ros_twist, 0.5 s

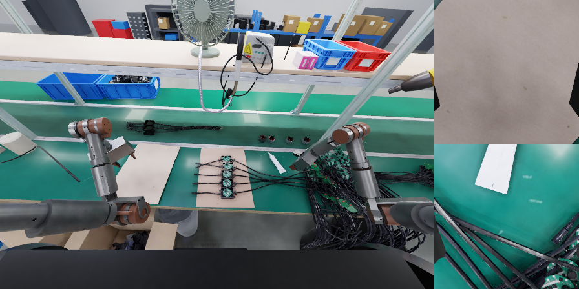R 572 -447 125, 26 1 -96, 62 -77 16, 72. L 571 447 125, 26 0 -97, 59 -79 16, 72. Base. Head 0 49. Camera 150 0 720, 67 -3 -74, 0 -100 4

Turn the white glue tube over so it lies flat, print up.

right_twist: {linear: {x: 0.000, y: 0.000, z: 0.000}, angular: {x: 0.00, y: 0.00, z: 0.00}}
right_gripper: {position: 0.072}
left_twist: {linear: {x: 0.000, y: 0.000, z: 0.000}, angular: {x: 0.00, y: 0.00, z: 0.00}}
left_gripper: {position: 0.072}
cmd_vel: {linear: {x: 0.047, y: 0.016}, angular: {z: 0.003}}
head: {pan: 0.00, tilt: 0.00}
